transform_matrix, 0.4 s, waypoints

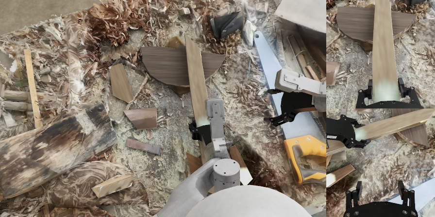R 316 -267 161, 27 55 -79, 90 -44 0, 70. L 341 -99 71, 71 -8 -70, -11 -99 -1, 49. Camera 127 79 1162, 25 -7 -97, -27 -96 0
right matrix: 0.350 0.897 0.269 0.316 0.708 -0.442 0.550 -0.267 0.613 -0.002 -0.790 0.161; gripper: 0.070
left matrix: 0.693 -0.111 0.713 0.341 -0.082 -0.994 -0.076 -0.099 0.717 -0.006 -0.697 0.071; gripper: 0.049

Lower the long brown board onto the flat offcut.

right matrix: 0.352 0.896 0.270 0.316 0.708 -0.443 0.550 -0.267 0.612 -0.003 -0.791 0.161; gripper: 0.071
left matrix: 0.706 -0.111 0.700 0.341 -0.081 -0.994 -0.076 -0.098 0.704 -0.004 -0.710 0.058; gripper: 0.037
